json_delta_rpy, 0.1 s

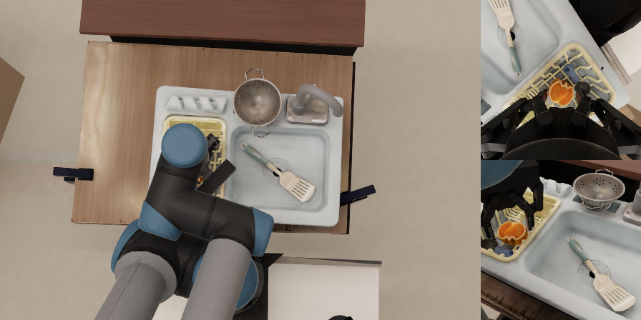R 218 82 69, 0 0 -100, -76 65 0, 63. Camera 17 -17 1539, 15 0 -99, 6 -100 1

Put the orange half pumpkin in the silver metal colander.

{"arm": {"position": {"x": 0.2, "y": 0.1, "z": 1.2}, "rotation": {"roll": -0.3, "pitch": -0.1, "yaw": -0.1}, "grip": 0.27}}
